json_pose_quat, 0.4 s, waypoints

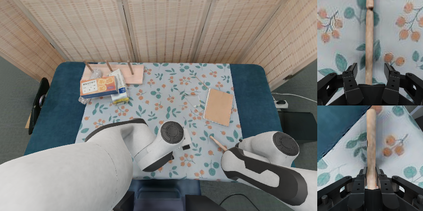R 326 -347 33, 0 0 -100, -73 68 1, 16. L 342 -24 41, -1 1 -100, -96 -28 0, 53. Camera 254 3 766, 40 3 -92, 5 -100 -1
{"right": {"position": [0.326, -0.347, 0.033], "rotation": [0.001, 0.401, -0.916, -0.003], "gripper": 0.016}, "left": {"position": [0.342, -0.024, 0.041], "rotation": [0.003, -0.799, 0.601, 0.006], "gripper": 0.053}}

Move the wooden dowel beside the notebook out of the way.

{"right": {"position": [0.334, -0.355, 0.026], "rotation": [-0.002, 0.415, -0.910, 0.001], "gripper": 0.000}, "left": {"position": [0.347, -0.031, 0.025], "rotation": [0.002, -0.800, 0.600, 0.000]}}
